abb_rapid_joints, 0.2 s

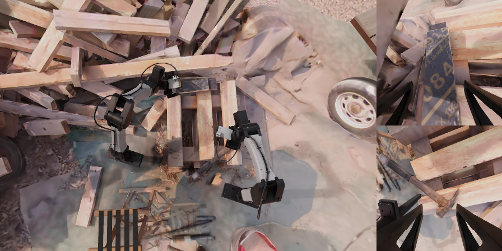R joints 27 97 80 -73 -13 -66, 250 -177 138, -11 19 -98, 99 6 -10, 64. L joints -8 121 76 -7 33 50, 486 186 59, 43 -62 -66, -89 -41 -20, 93. Camera 50 -18 1168, 20 6 -98, 31 -95 0
T_ROB_R: MoveAbsJ [27.5,96.9,79.6,-73.3,-12.7,-65.6], vmax, fine, tool0;
T_ROB_R: g_MoveTo 63.7;
T_ROB_L: MoveAbsJ [-8.2,121.0,76.2,-7.2,33.2,50.1], vmax, fine, tool0;
T_ROB_L: g_MoveTo 92.5;

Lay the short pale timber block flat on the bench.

T_ROB_R: MoveAbsJ [28.1,95.1,75.8,-71.0,-11.2,-50.6], vmax, fine, tool0;
T_ROB_R: g_MoveTo 63.6;
T_ROB_L: MoveAbsJ [-5.3,112.1,66.9,-8.0,32.7,49.5], vmax, fine, tool0;
T_ROB_L: g_MoveTo 98.2;
